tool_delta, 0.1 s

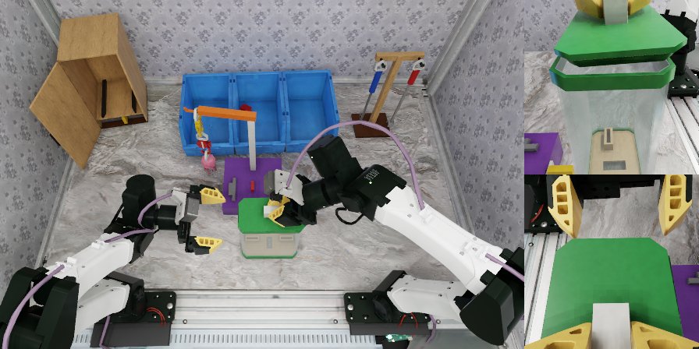R 23 712 313, -79 61 -4, -1 5 100, 18. L -98 772 316, 99 11 -1, -2 3 -100, 93. Camera 943, 0 87 49, 100 0 0

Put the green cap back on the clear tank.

R499506499492504495494 L492502498502499497501
